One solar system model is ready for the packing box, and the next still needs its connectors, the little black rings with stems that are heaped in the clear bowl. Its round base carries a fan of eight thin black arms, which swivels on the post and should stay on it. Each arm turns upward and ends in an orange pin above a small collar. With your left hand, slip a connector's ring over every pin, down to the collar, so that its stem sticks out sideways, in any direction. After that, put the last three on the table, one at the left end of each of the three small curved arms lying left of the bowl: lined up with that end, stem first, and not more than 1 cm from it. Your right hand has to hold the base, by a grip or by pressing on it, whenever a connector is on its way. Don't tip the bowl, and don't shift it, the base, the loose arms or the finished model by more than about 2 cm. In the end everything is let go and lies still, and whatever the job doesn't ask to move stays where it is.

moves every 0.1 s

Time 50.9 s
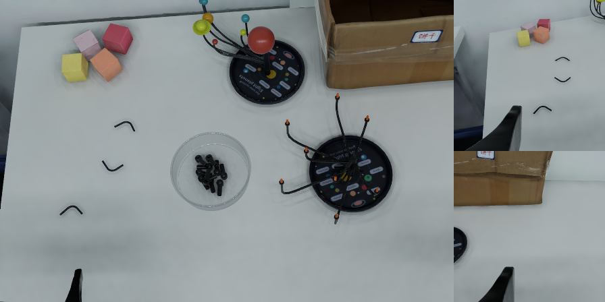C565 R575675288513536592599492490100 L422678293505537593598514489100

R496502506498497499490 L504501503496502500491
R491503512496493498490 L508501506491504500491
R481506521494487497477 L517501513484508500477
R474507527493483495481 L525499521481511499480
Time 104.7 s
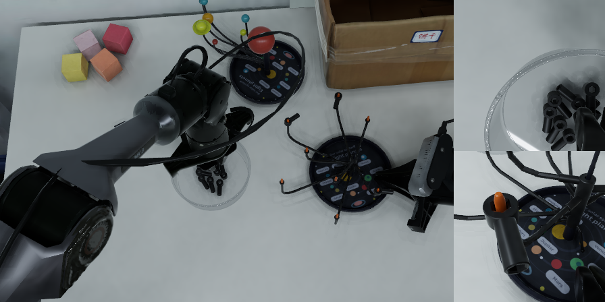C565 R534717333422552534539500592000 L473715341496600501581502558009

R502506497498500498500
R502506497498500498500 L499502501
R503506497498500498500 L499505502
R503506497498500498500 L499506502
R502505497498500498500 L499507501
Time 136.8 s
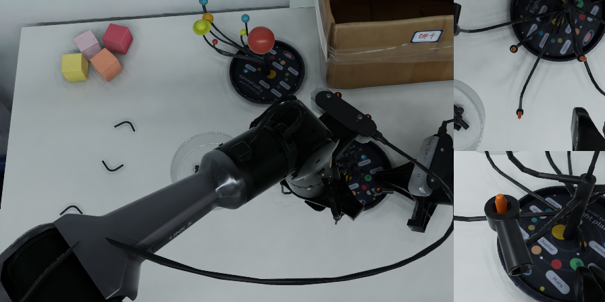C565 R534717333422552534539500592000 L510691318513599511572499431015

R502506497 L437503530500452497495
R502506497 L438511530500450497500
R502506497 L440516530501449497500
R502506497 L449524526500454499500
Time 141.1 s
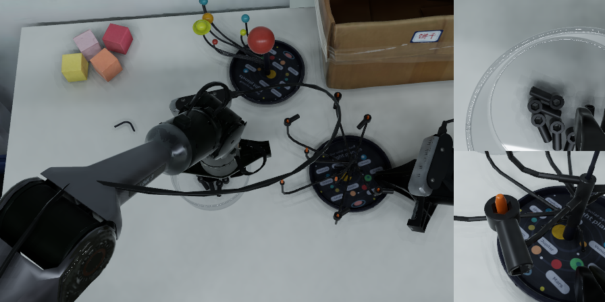C565 R534717333422552534539500592000 L476718338496599514599502515011

R503506497 L499506500
R502506497 L500504501
R502506496 L500502501
R502506497
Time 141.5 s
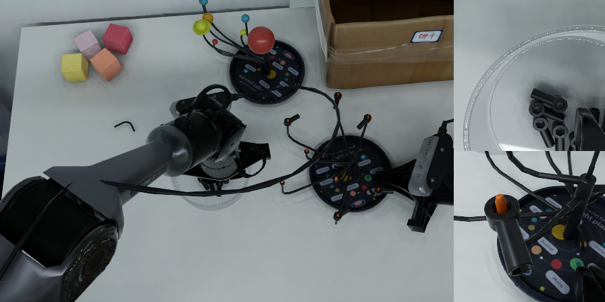C565 R534717333422552534539500592000 L476719338496599514599502515011

R502506497
R502506497
R503506497
R503506497
R502506497
R502506496 L500500500500501500490
R502506496 L500500500500501500490
R502506497
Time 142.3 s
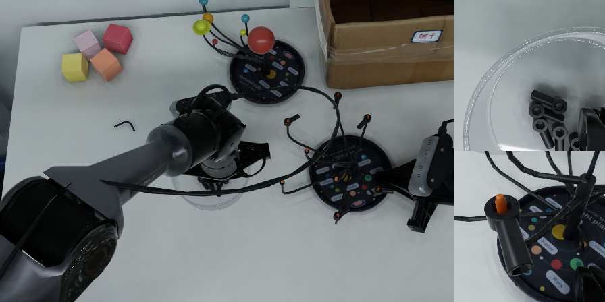C565 R534717333422552534539500592000 L476719338496599514599502515005

R502506497
R502506497
R502506497
R503506497
R503506497
R502506497
R502506496
R502506497
R502506497
R502506497
R502506497 L500493500
R503506497 L500486500
R503506497 L501473499501502499496
R502506497 L502460500502504498496
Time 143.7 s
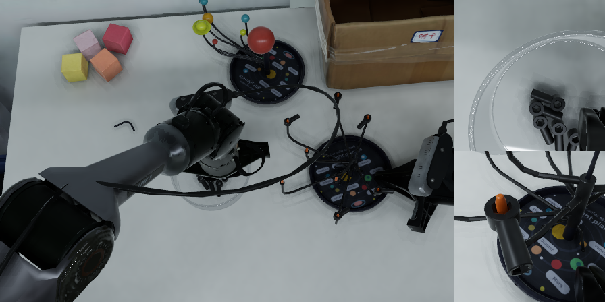C565 R534717333422552534539500592000 L476716338497599515599502512005

R502506496 L510446497503512498496
R502506497 L516439493504519498496
R502506497 L531439488503528498496
R502506496 L545442481502535499496
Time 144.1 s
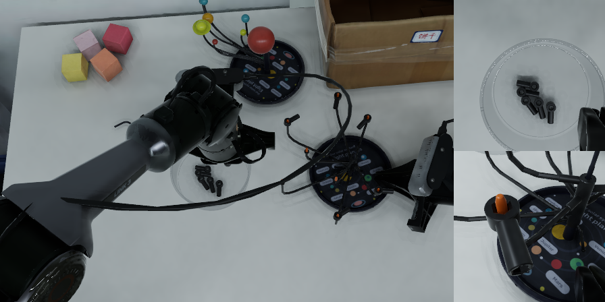C565 R534717333422552534539500592000 L481699337502598519599500489005

R503505497 L553458477500536500496
R503505497 L554471475499534501496
R502506497 L546486477498527502496
R502506496 L539498481497521502496
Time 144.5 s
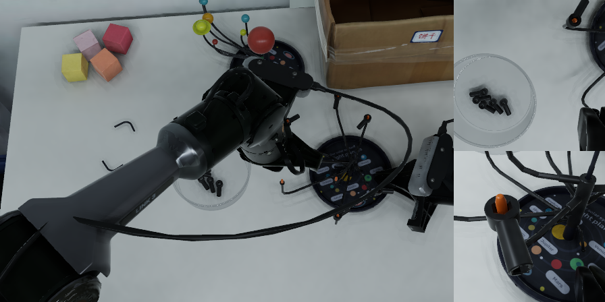C565 R534717333422552534539500592000 L495690331508598518590501456005

R502505496 L525507486496513502496
R502505497 L515509490496508502496
R502506497 L508504493497504501496
R502506497 L505500495
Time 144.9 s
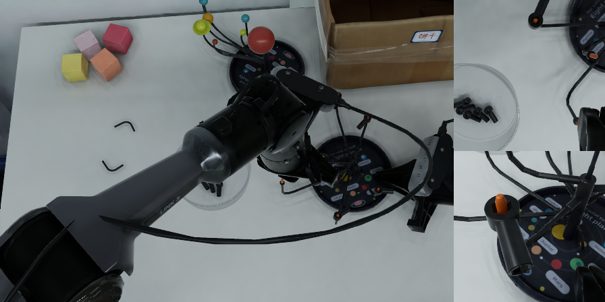C565 R534717333422552534539500592000 L501694328507599514584502446005

R502505497 L504497496
R502505496 L504496496
R503506497 L504497496
R503505497 L504497496
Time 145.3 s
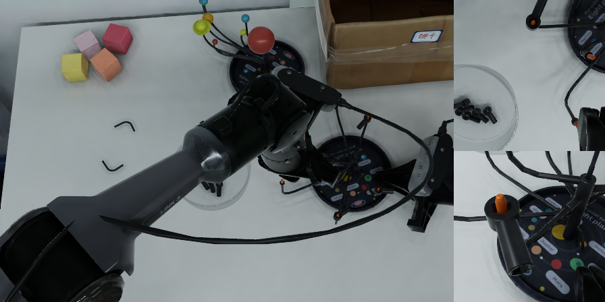C565 R534717333422552534539500592000 L501693328507599514584501446005

R502505497 L503497497
R502505496 L502498498
R502505496
R502505497
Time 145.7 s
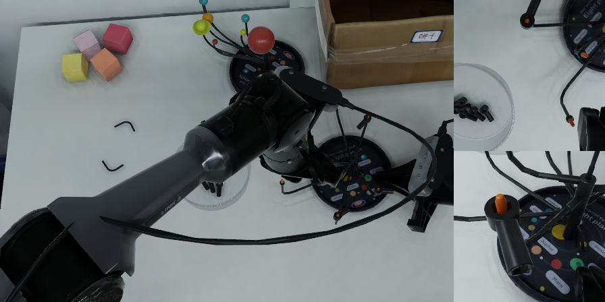C565 R534717333422552534539500592000 L502693328508599513584500446005

R502505496
R502505496
R502505497 L498502501
R502505497 L496503502
R502505497 L494504502
R503505497 L492506502
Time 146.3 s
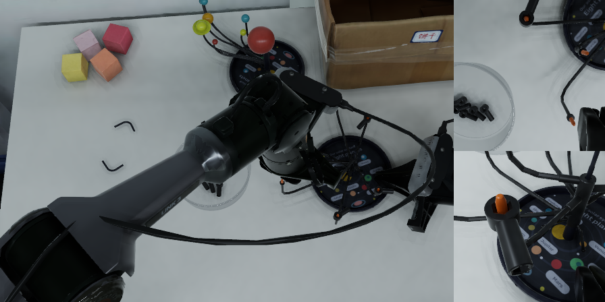C565 R534717333422552534539500592000 L501693327507599512583501445005

R503505497 L493506503
R502505497 L494505505
R502505496 L496504505
R502505496 L498504504
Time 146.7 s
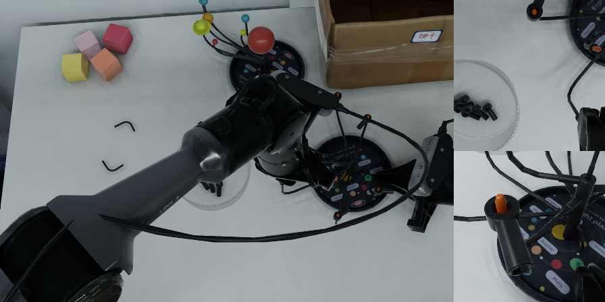C565 R534717333422552534539500592000 L500695327507599511583501445005

R502505497 L498503503
R502505497 L499502503
R502505497 L498502503
R502505497 L498501503
R503505497 L498501503
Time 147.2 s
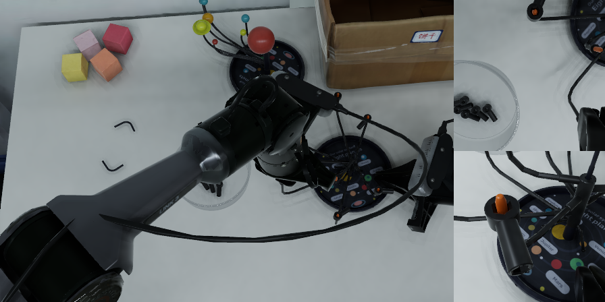C565 R534717333422552534539500592000 L500695327507599512583501445005

R503505497 L499501503
R502505497 L499501502
R502505496
R502505496
